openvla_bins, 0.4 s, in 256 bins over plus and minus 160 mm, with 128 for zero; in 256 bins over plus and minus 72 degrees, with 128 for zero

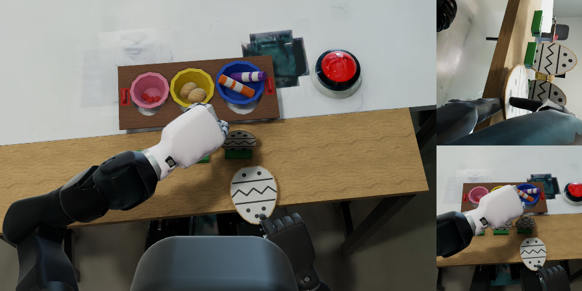R 88 146 1221, -61 -53 59, -24 -59 -77, 3, tips -29 110 167, -34 136 179, -33 98 111, -53 109 113, -68 107 107. L -32 -25 1034, -23 -23 95, 88 -46 10, 48, tips -27 122 120, -20 198 118, -5 129 78, 15 132 75, 29 136 74. Camera 1215, 0 -37 -93

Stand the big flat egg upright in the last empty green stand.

94 105 83 156 142 101 0 128 128 128 128 128 128 128 128 128 128 128 128 128 128 128 134 127 128 127 127 128 223 128 128 128 128 128 128 128 128 128 128 128 128 128 128 128
